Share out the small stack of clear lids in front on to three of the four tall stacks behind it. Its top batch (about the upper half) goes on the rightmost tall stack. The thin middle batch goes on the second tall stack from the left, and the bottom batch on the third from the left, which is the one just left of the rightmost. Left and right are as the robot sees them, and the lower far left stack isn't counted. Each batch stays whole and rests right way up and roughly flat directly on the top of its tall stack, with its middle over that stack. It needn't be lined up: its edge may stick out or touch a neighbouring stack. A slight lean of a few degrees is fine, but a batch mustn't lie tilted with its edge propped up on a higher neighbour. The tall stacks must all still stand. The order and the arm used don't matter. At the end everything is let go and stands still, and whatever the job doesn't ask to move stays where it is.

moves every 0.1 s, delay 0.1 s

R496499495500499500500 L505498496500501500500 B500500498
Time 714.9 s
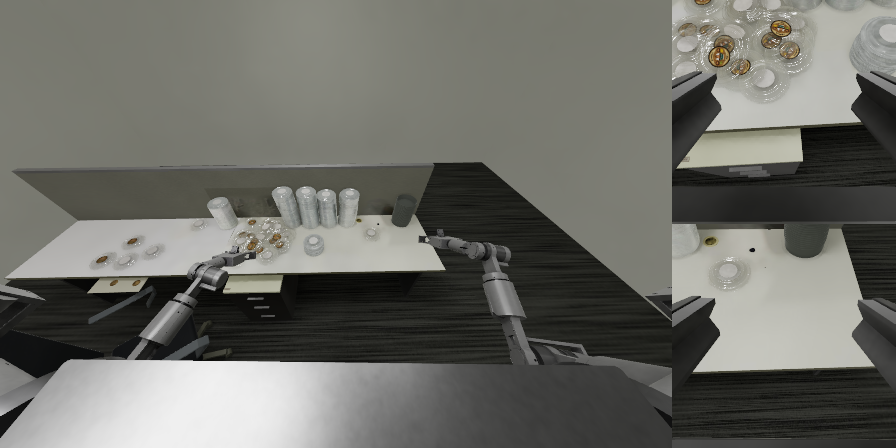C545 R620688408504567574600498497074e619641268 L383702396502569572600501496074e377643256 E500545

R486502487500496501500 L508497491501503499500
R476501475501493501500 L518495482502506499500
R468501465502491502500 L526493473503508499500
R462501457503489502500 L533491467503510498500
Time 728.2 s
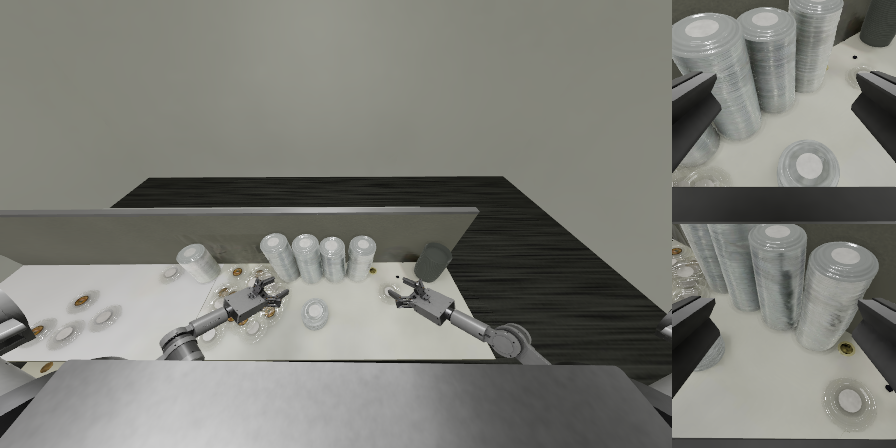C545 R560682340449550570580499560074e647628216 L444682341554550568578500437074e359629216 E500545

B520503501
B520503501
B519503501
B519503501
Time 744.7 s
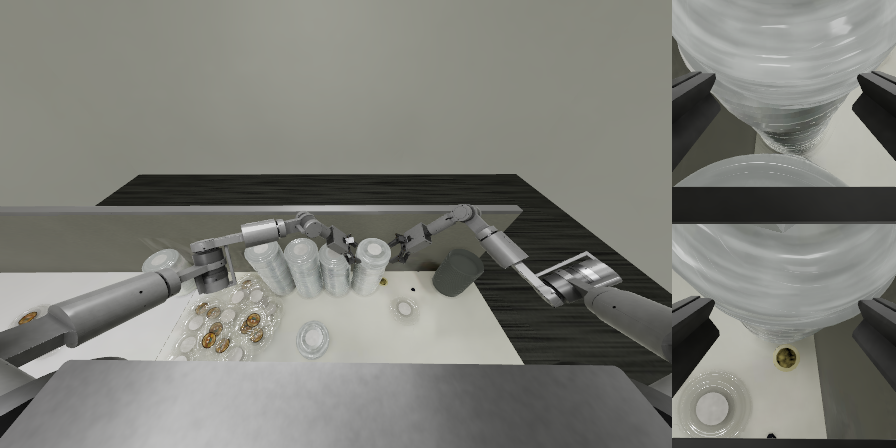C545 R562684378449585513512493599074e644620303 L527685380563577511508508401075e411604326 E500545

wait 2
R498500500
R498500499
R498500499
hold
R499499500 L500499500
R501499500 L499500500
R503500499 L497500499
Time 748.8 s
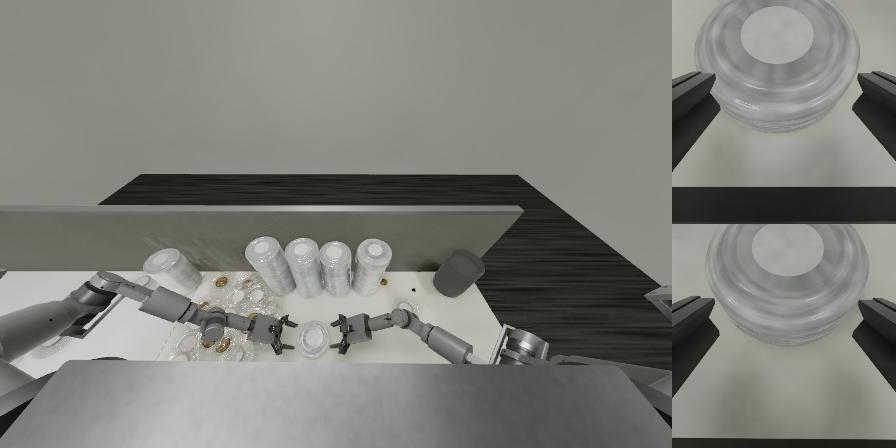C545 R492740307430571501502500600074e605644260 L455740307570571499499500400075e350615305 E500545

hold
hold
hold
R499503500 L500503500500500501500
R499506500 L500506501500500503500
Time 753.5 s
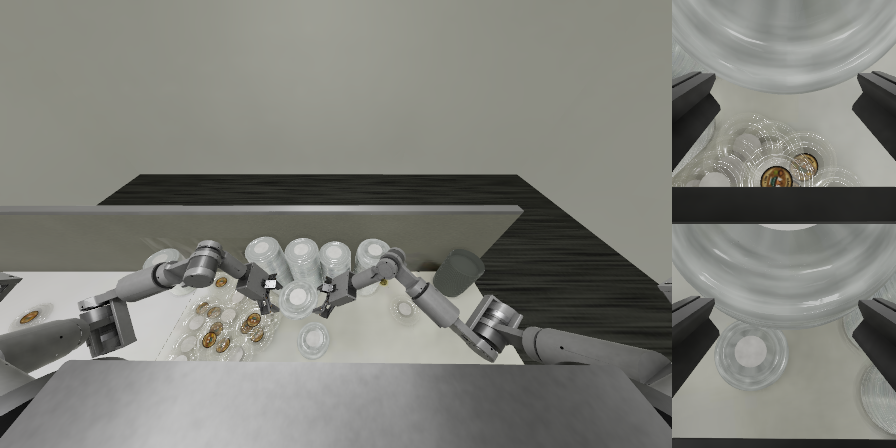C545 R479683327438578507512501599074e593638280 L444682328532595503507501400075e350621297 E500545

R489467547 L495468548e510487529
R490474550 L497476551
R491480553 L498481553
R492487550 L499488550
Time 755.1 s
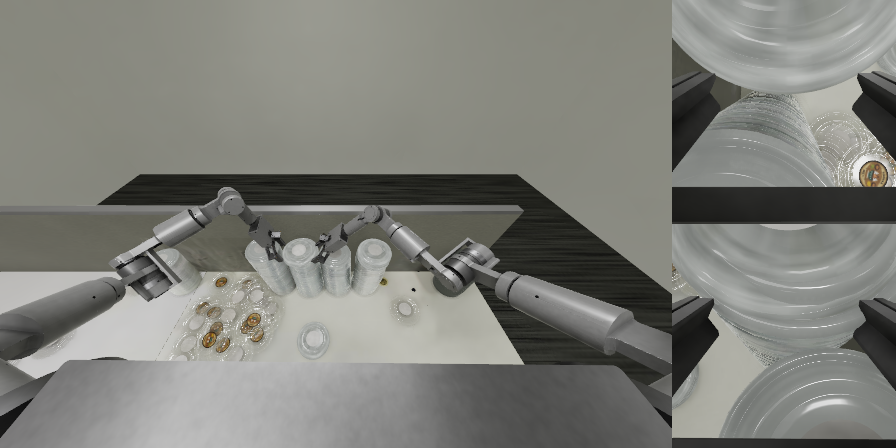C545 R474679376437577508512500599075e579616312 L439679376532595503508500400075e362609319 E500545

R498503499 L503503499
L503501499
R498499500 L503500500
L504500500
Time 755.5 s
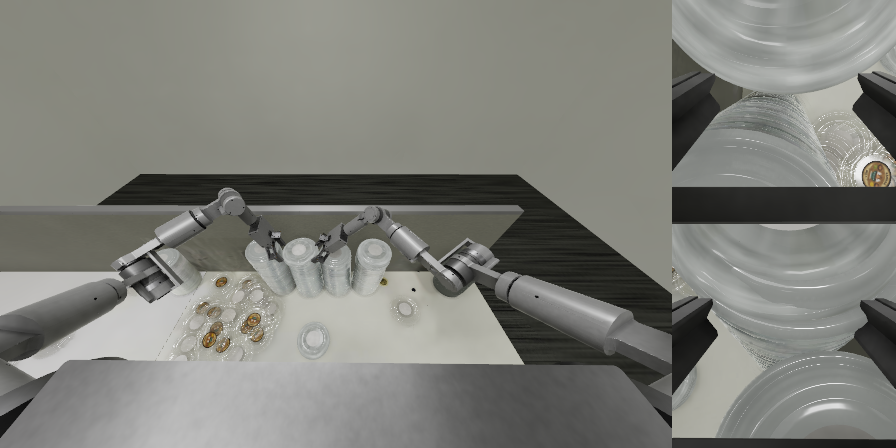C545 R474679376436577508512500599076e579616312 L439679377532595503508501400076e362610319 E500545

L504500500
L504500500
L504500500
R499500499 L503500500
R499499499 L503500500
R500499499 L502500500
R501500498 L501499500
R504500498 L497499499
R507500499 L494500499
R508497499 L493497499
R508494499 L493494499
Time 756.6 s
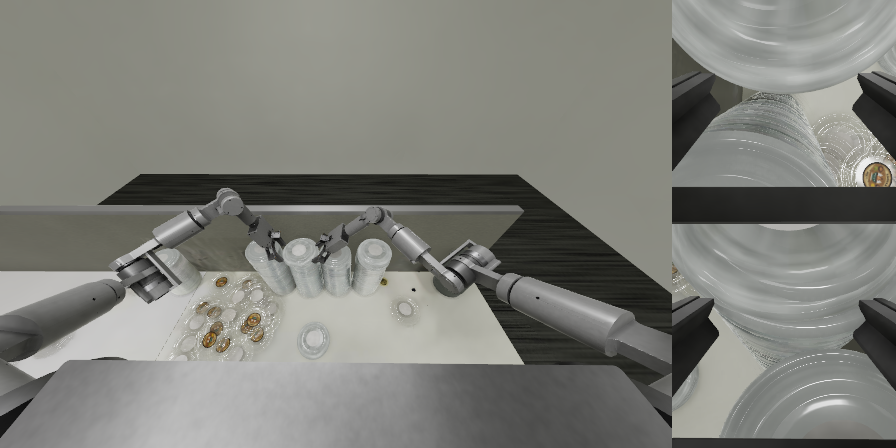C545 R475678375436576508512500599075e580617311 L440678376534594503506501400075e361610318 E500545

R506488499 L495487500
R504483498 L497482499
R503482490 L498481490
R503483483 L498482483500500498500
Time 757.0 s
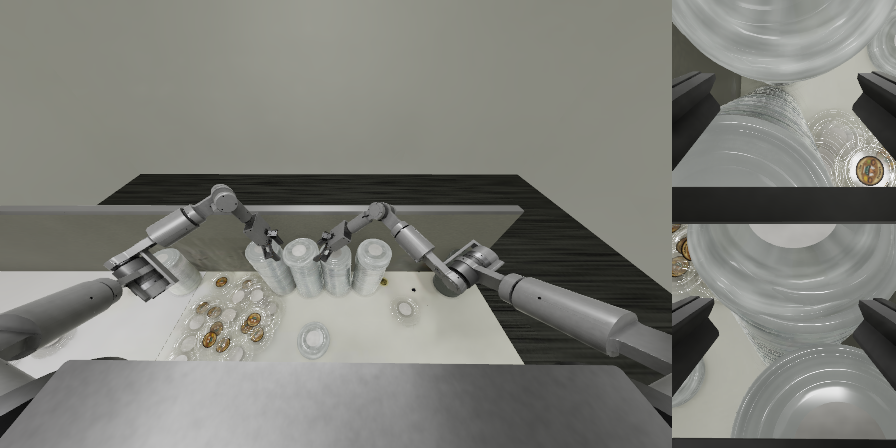C545 R476672373435576508511500599075e583618311 L438673374534594503506501400075e358609318 E500545

R504490469 L496490470500501496500
R505496458500499501500 L495496458500501495500
R505501451 L495500451500501494500
R505502448500498501500 L495503447500501494500
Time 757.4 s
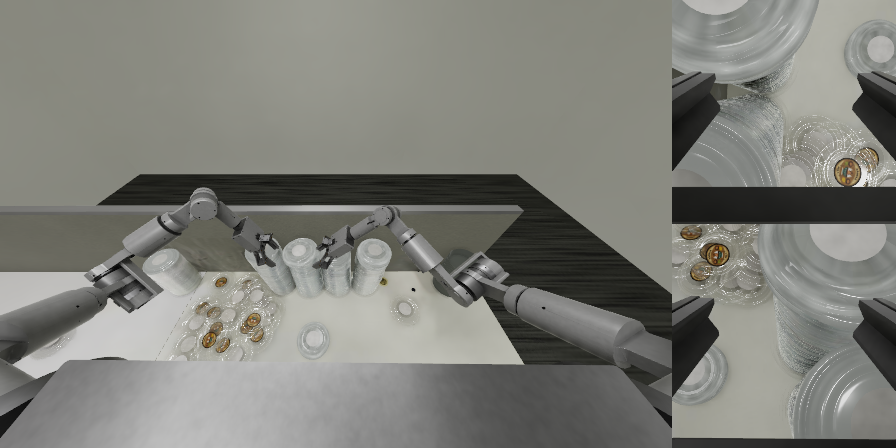C545 R478667359435575507511500599075e587625304 L437667361540591503505501400075e350612309 E500545

R506512452 L497513450500501494500
R507521456500498501500 L500521456500501494500e485520451
R508534463 L505534462500501494500e494522451
R508545470500499501500 L510545467499501494500
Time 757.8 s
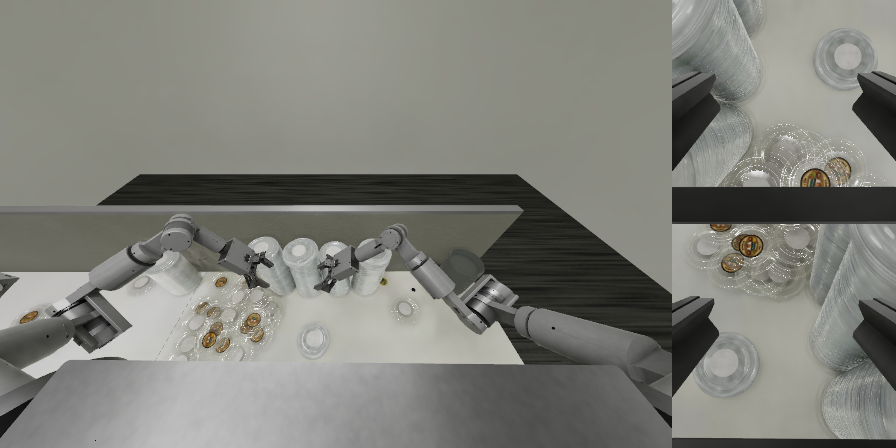C545 R480673339433574506508499600075e593635290 L436674341549587503504501400075e340619290 E500545

R508553473499499501500 L511553471499501494500
R509557475499499501500 L514557474500501494500
R509557476500499501500 L515559474499501494500
R509557476499499501500 L514558474499501494500
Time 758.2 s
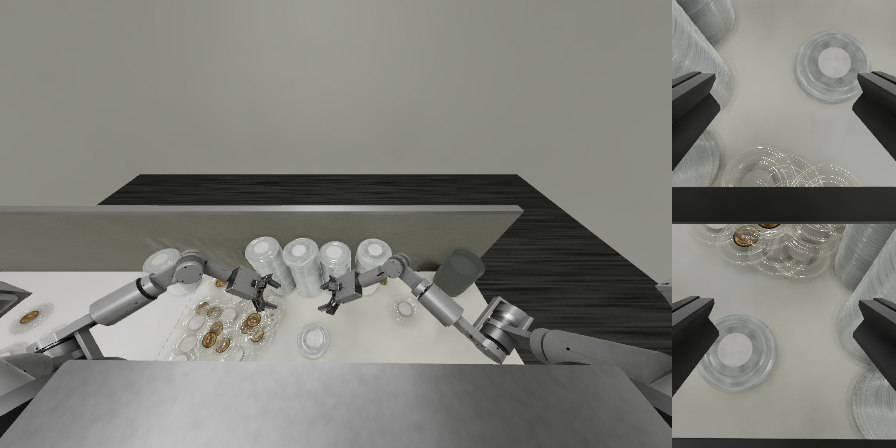C545 R483696328432573505506499600075e600641276 L441696330557582502502501400075e341626272 E500545

R509558476499499501500 L514557474500500494500
R508557477499499501500 L515557474500500494500
R508556476499499501500 L515557475499501494500
R509557476499500502500 L515556476499501494500
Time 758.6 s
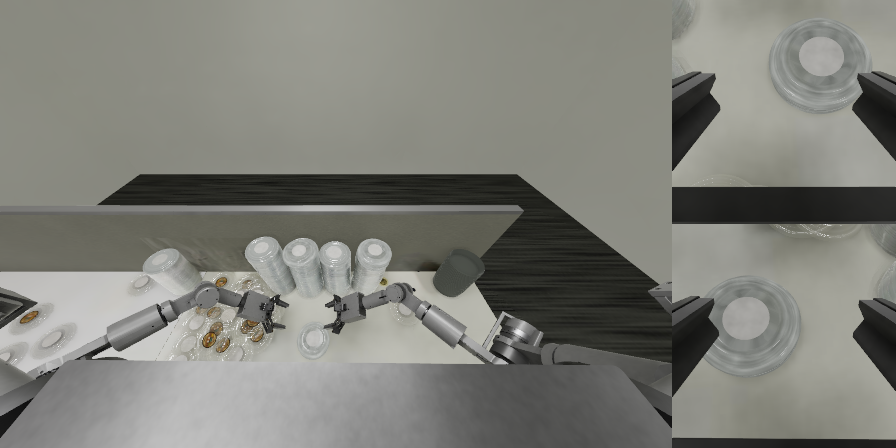C545 R487721319431572503503498600075e603643267 L447722319564577501499502400075e347632261 E500545

R507550479 L514549479499500495500e525513491
R505542482499500501500 L513542482499499496500e526512494
R503528488 L510528488499499497500
R502517493 L506517493499500498500
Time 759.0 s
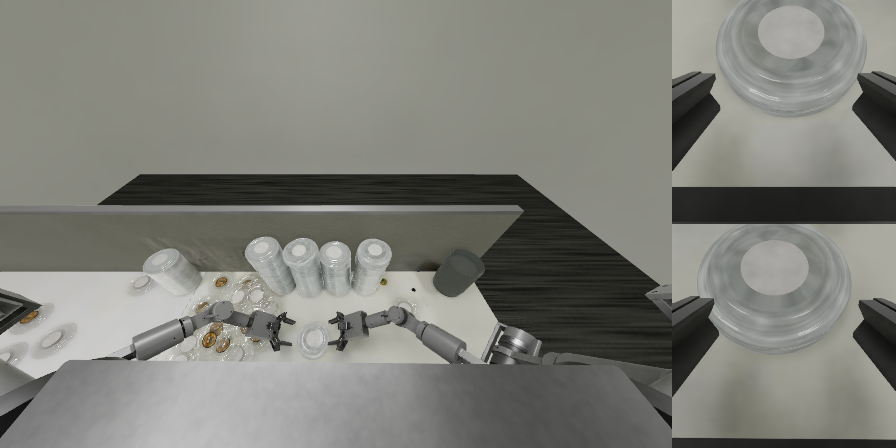C545 R491742309430571501501499600075e601644262 L452742309569572499498500400075e356636258 E500545

R500508496 L503508498
R500502499
hold
hold
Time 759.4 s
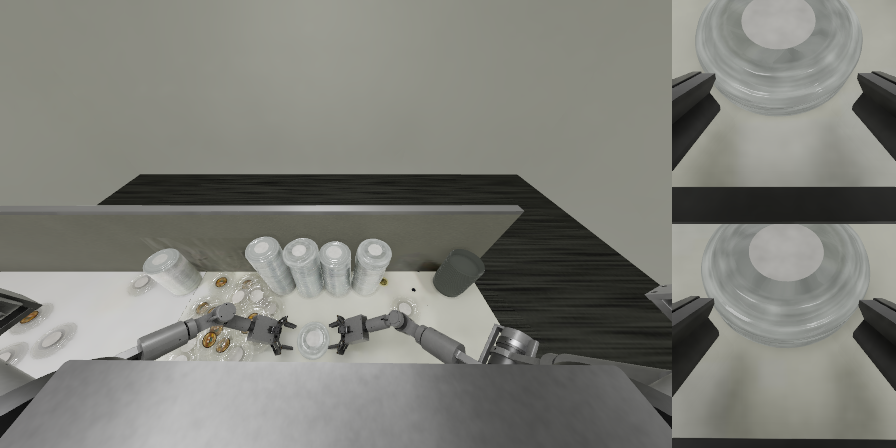C545 R491745308430571501501500600075e599644262 L453746307570572498498500400075e359637258 E500545

hold
R500503500500500498500 L500503501501500502500
R501506501500500496500 L500506502501500504500
R501511501502500491500 L500511503501500510500
R501514501502500486500 L500514503502499515500
R500515502503499482500 L500515503504501519500
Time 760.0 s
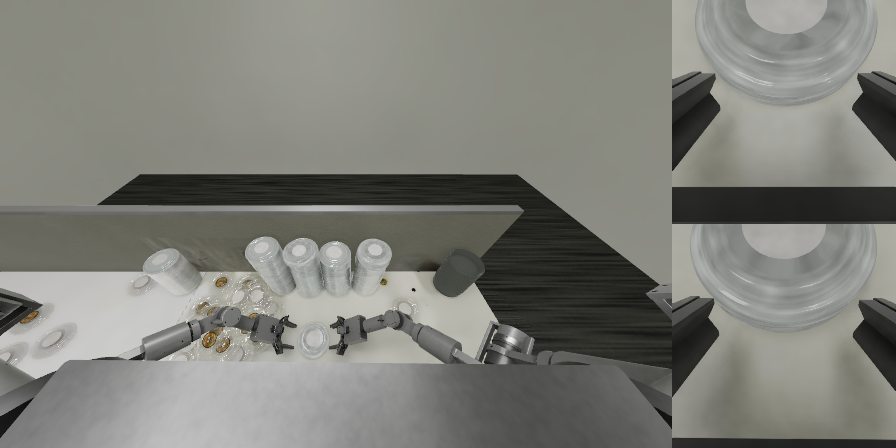C545 R492749308438578502504500600075e596643263 L453749309561579500500500400075e361638258 E500545

R501516502504499479500 L499516502503501523500
R500513502504499479500 L500514501504501524500
R499511502504499479500 L501512502504501523500
R497508501503499484500 L502509501502501517500
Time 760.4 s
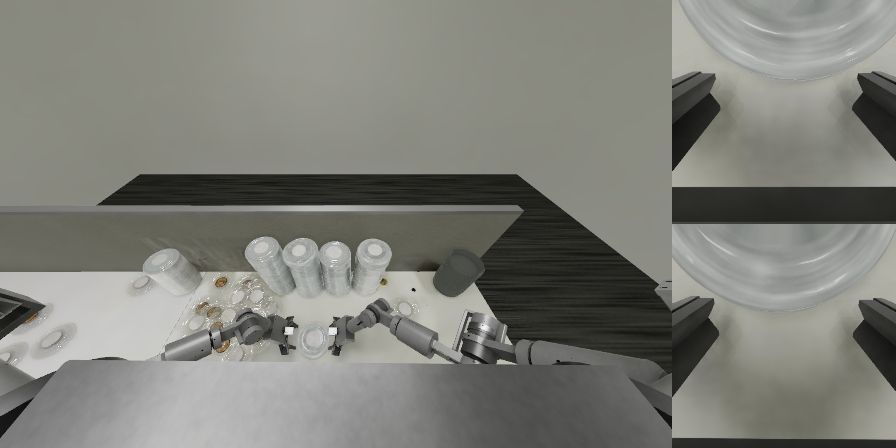C545 R492755309465593506504495600075e582639269 L452755310531595505500505400075e374641256 E500545

R494505501502499489500 L504506501502501512500
R494503501501499493500 L505504500501500507500
R493500502501499497500 L507501500500500503500
R493497501 L506498500e500500510
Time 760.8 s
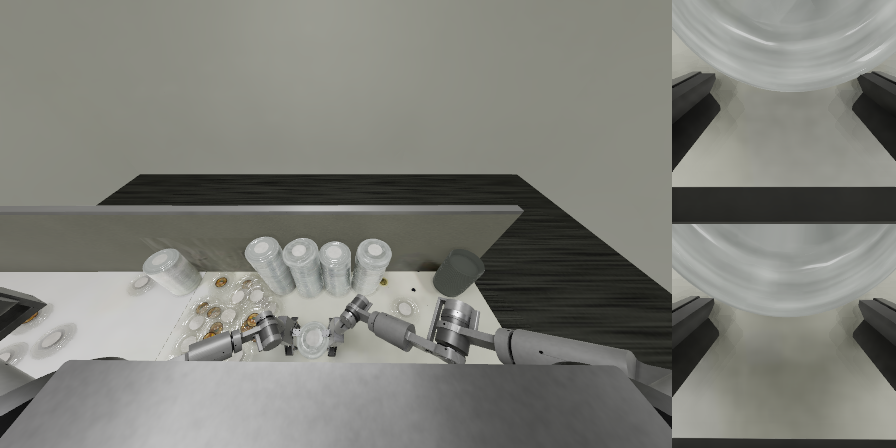C545 R491758309479598507502493600075e567632273 L453758310515599507498507400075e386643258 E500545

R495496501 L505496501e494499511
R498492500 L502492501
R498488500e512507503 L501489500
R499488500e513506504 L502488500
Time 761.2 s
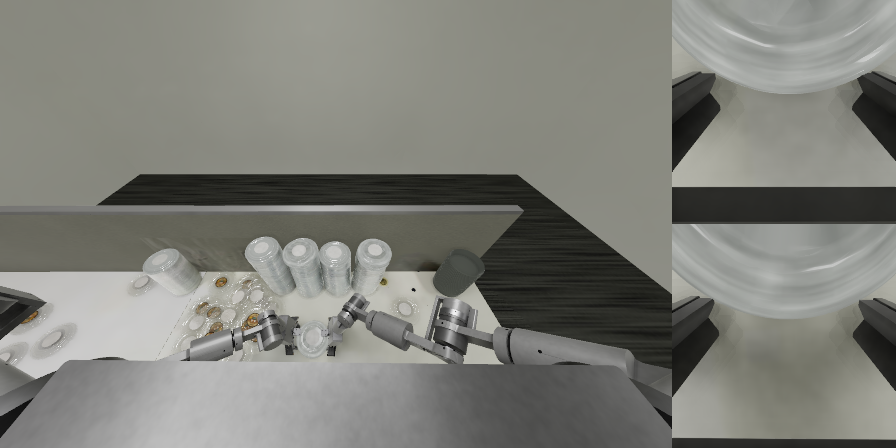C545 R491756309481598507502493600075e567632274 L453756310514599507498507400075e385642260 E500545

R499487500 L502487500
R499491500 L502490500e493499505
R499494500 L501494500e493499507
R499497500 L501498501
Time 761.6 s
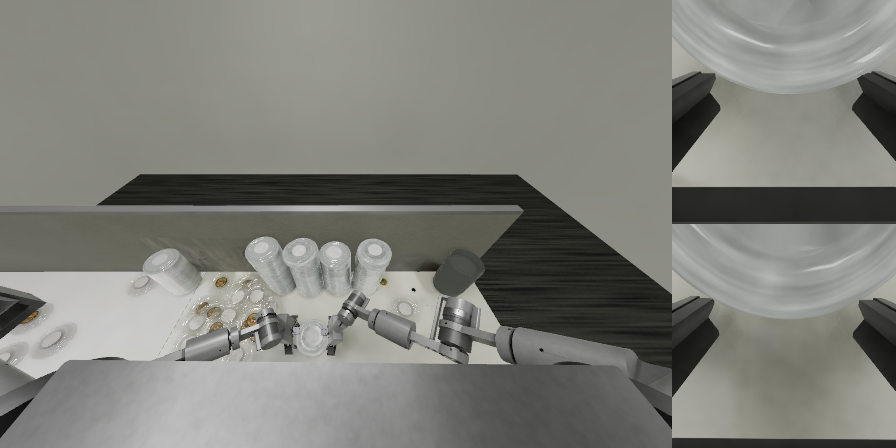C545 R491751309481598507502493600075e570634275 L453751310514599507498507400075e383642261 E500545

hold
hold
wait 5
R498495501 L503495501
R499491501 L503491501
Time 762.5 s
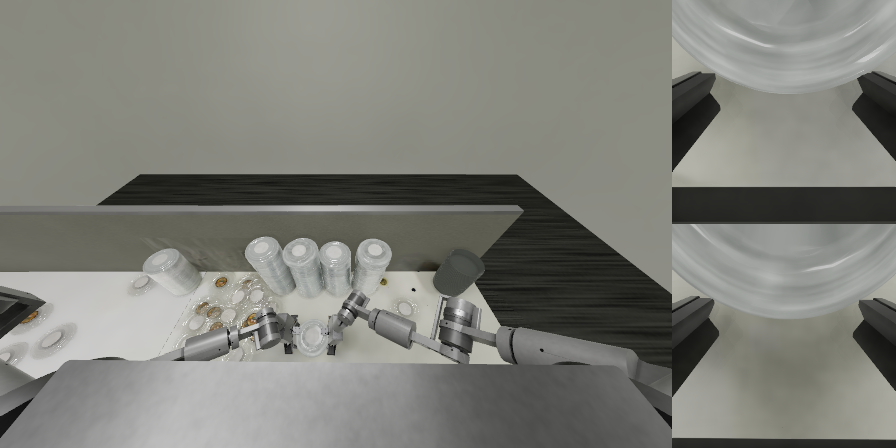C545 R491750309481598507502493600075e571634275 L453750310514599506498507400075e382642262 E500545

R501478502 L505478503
R503466504 L508466504
R507454507 L511454507
R510446508e524505515 L514445508
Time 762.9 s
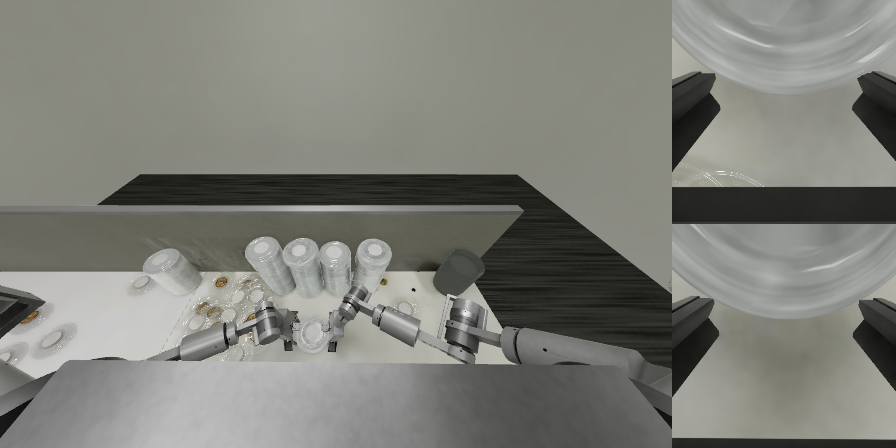C545 R492739310482598507502493600075e576636276 L455739311513599506498507400075e382642263 E500545

R513443511e522502520 L517442511e508498522
R514442513 L519442513e512497528
R514443517 L519443517
R514444519 L520444519
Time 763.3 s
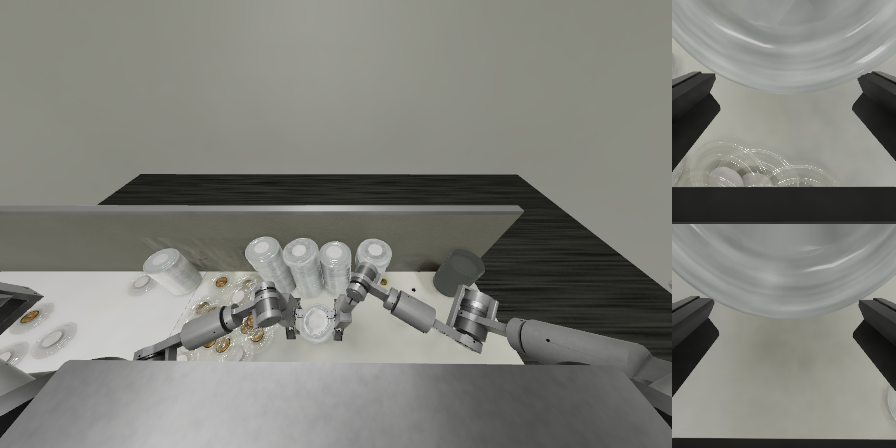C545 R499714315482598507502493600075e584636283 L461714316513599506498507400075e387641272 E500545

R515446522 L522445523
R515448525 L522447526
R515451531e507484535 L522450531e524480549
R515454536e506481537 L522453535e521475554
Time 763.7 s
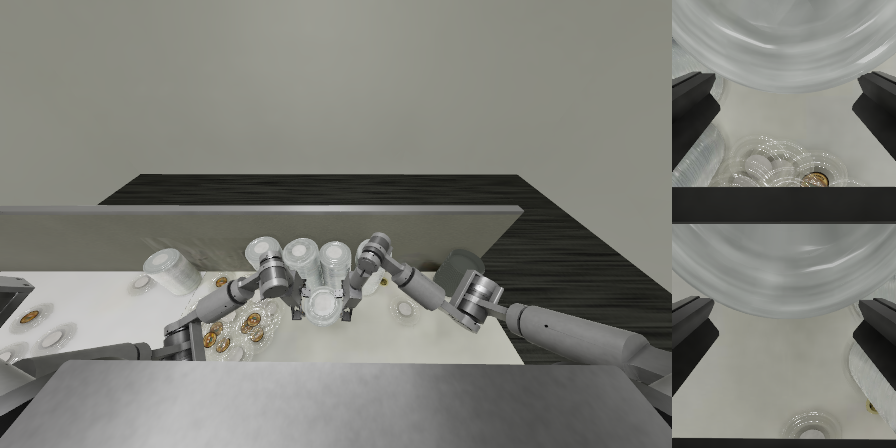C545 R505694323482598507502493600075e587633292 L468694324513599506498507400075e398638284 E500545

R514459542 L521458543
R513464546 L521463547
R511471551 L519470551
R509477553 L517476554e509464544
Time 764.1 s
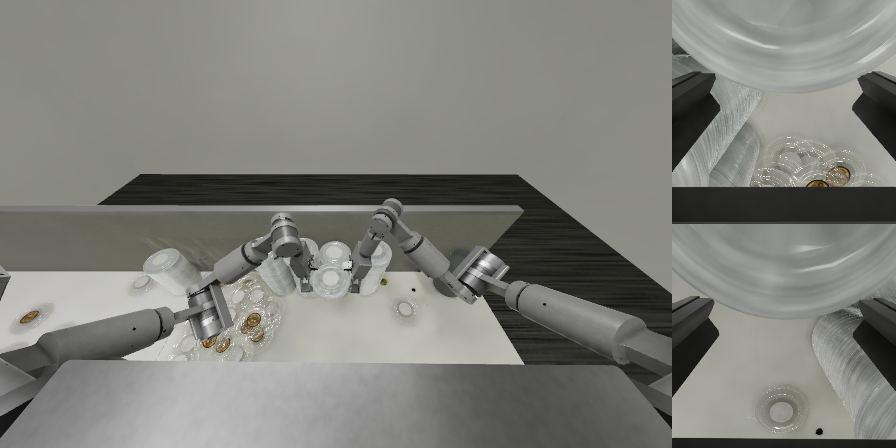C545 R514675343482598507502493600075e589623308 L476675344512599506499506400075e408624307 E500545

R507485552 L515484552e504465539
R504491550 L512490550
R502496542e494485512 L510495542
R500499536e492488508 L508499537
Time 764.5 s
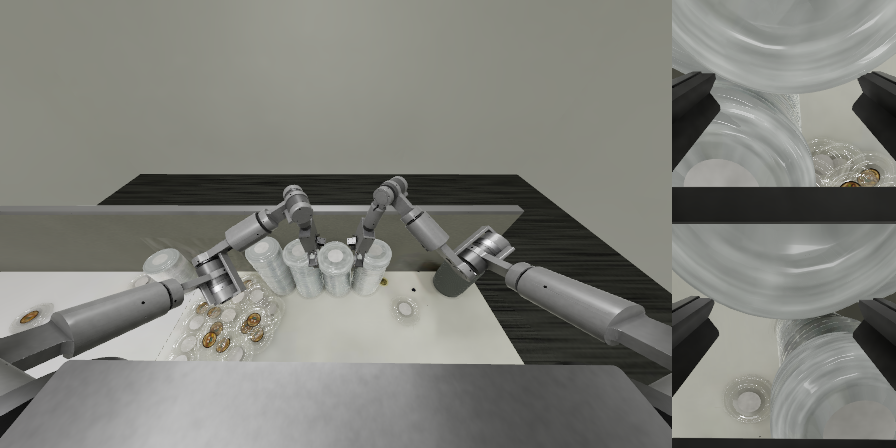C545 R518670365482598507502493600075e590613319 L481670366513599506499507400075e412611321 E500545

R498501528 L506501529
R498501523 L505501523
R498501514 L505501515e499487510
R498500508 L505500509e497490508
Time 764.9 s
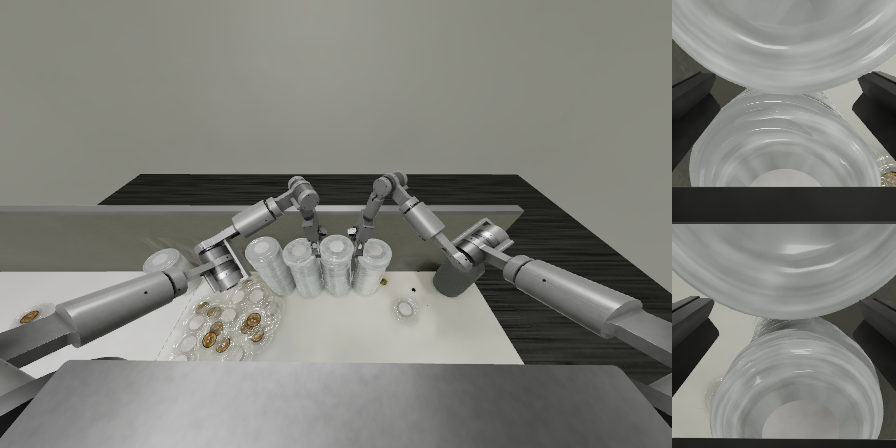C545 R519671376482598507503493600075e587609322 L482671377513599507499507400075e415604326 E500545

R497500504e495501497 L503499505
R497499501e495503496 L503499501
R497499499 L503500499
R497499500 L504500499
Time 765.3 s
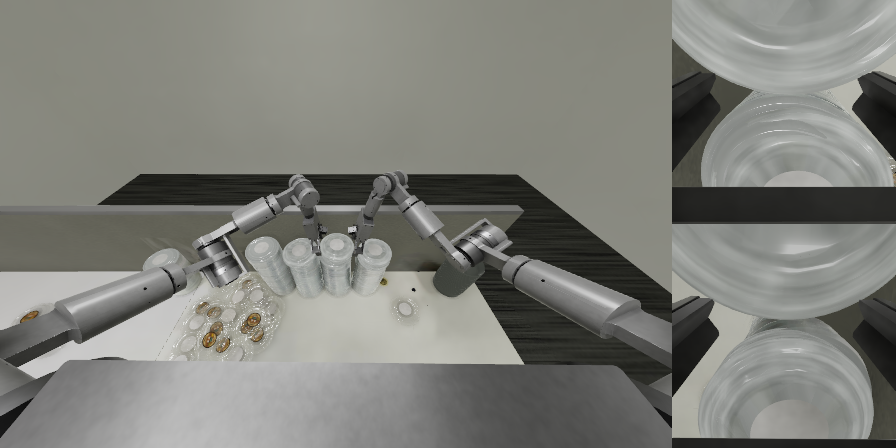C545 R519671378482598507503493600075e586608322 L482671379513599507499507400075e414602328 E500545

R497500500 L504500500
R497500499 L503499500
R497499500 L503499500
R497499500 L503500500
R497501499 L504502500
R497503499 L504504500
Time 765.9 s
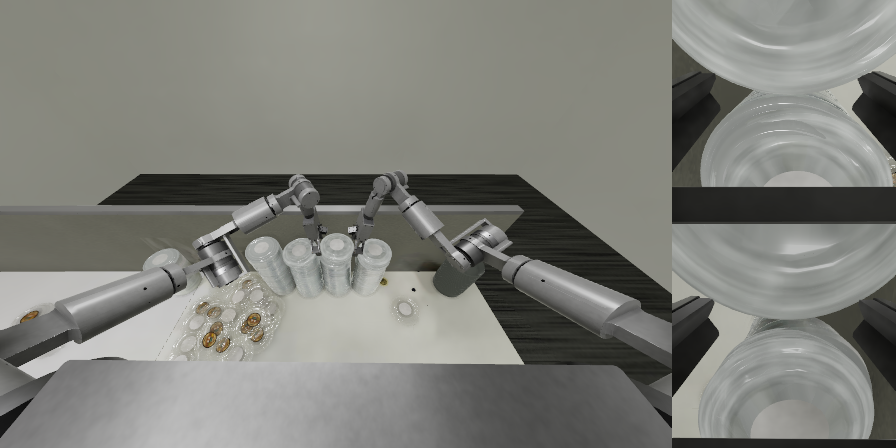C545 R520671378482598507503493600075e586608322 L482671379513599507499507400075e414602327 E500545

R497508500 L504509499
R497513500 L503513499
R497516499 L503516500
R498517499e496509490 L503517500
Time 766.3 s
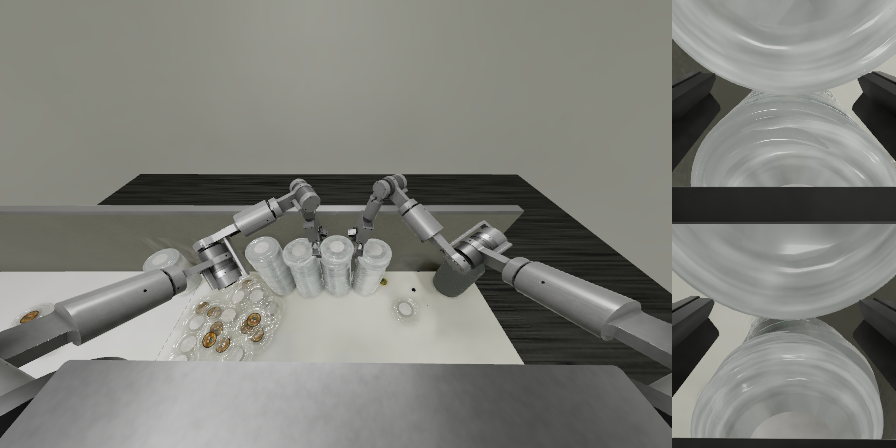C545 R520674378482598507502493600075e586609321 L482674379513599507499507400075e414603327 E500545

R498516499e495509490 L503516499e496502500
R497515499 L503516499e496501500
R497512500 L503512500
R497509500 L503509500
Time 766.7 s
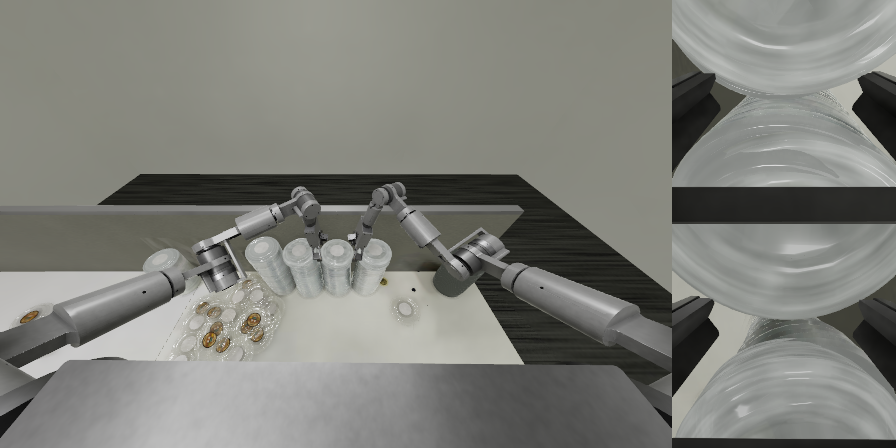C545 R520682378482598507503493600075e585612318 L482682379513599507499507400075e413604326 E500545

R497505499 L503505500
R497502499 L503502500
R497501500 L503501500
R497500500 L504501500
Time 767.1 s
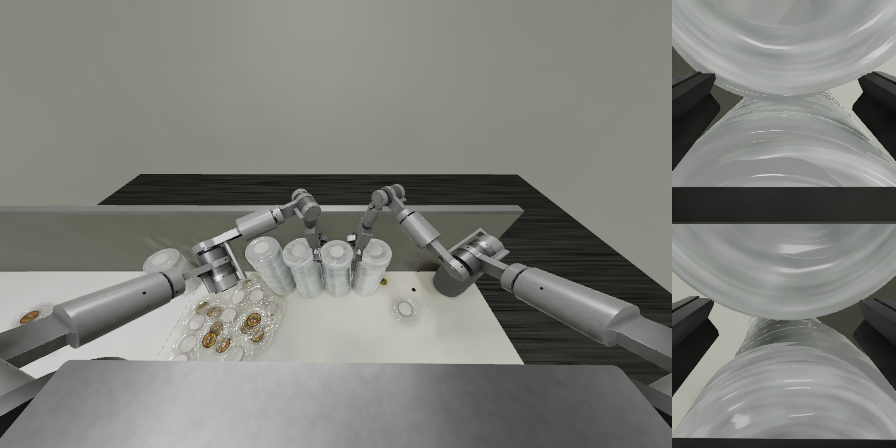C545 R519684378482598507502493600075e585613317 L482684379513599507499507400075e413605326 E500545

R497500500 L504500500
R497500500 L504500500
R497499500 L503500499
R497499500 L503500499
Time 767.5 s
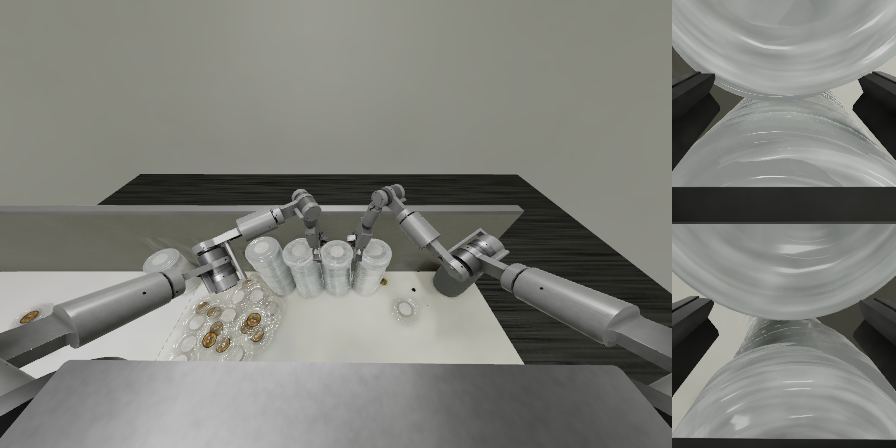C545 R519684378482598507502493600075e585613317 L482684379513599507499507400076e413605326 E500545

R497500500e497503496 L504500500
R497500499e497503496 L503500500
R497500499 L503500500
R497499500 L503500500
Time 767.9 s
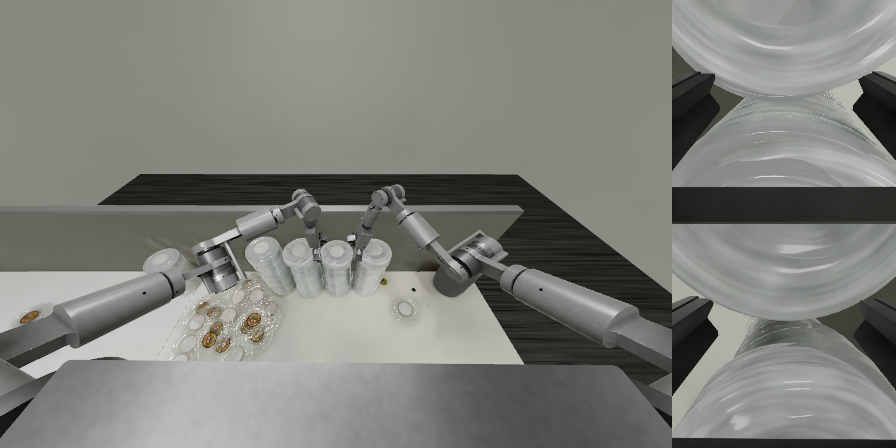C545 R519684378482598507502493600075e584613317 L482684379513599507499507400076e413605326 E500545

R497499500 L504500499
R498500499 L503500499
R500500499 L501500500
R502500500 L499500500
R503499500 L497500500
R504496500 L496497500
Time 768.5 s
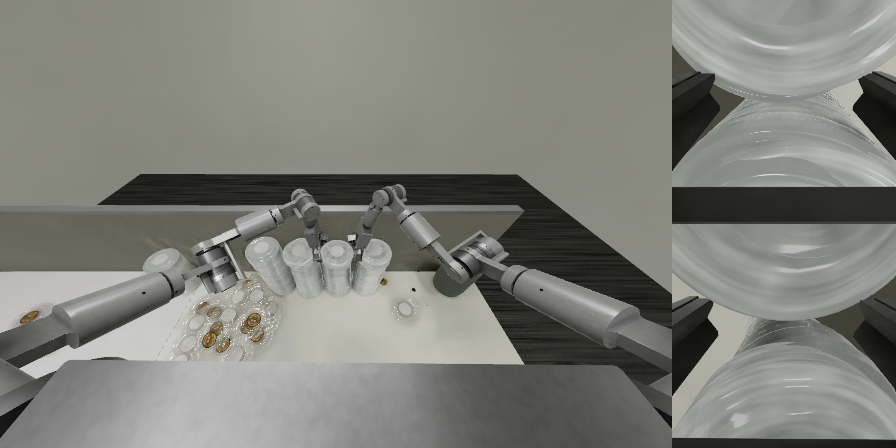C545 R520683378481598508502493600075e585613317 L482683379514599507499507400076e412605326 E500545

R505493500 L495493499
R504485500 L496486500
R502479500 L498480500e494491508
R502477495e496500498 L498478495e491493507
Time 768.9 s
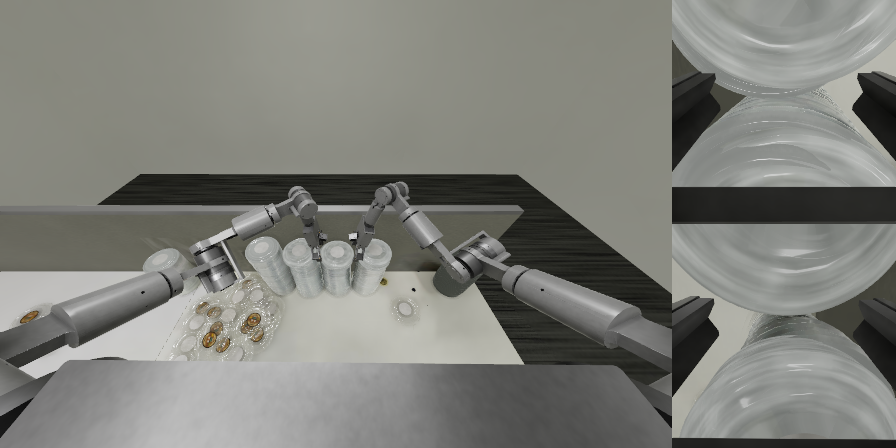C545 R520679377480598507501493600075e586614317 L482679378515599507498507400075e410605326 E500545

R502477490500500501500e497504495 L497477490
R502483478500500503500 L497483477500500497500
R504490466499500503500 L496490466500501496500
R506497455499500504500 L493498456499501496500
